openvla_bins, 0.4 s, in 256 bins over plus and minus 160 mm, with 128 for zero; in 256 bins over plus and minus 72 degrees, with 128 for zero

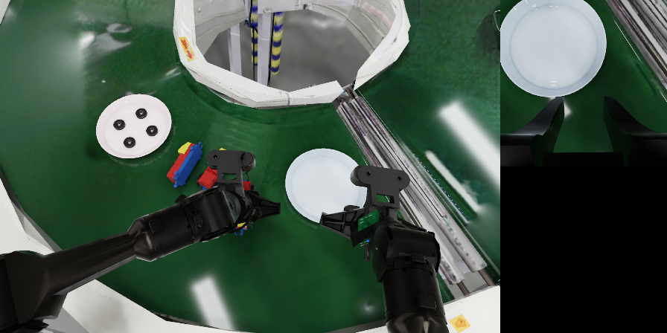R 202 94 654, 8 -4 100, 99 15 -8, 37. L -18 72 718, 11 2 99, -99 -4 11, 31. Camera 748, -1 -43 -90

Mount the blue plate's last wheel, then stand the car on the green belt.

128 128 128 128 128 128 111 127 128 128 128 127 128 0
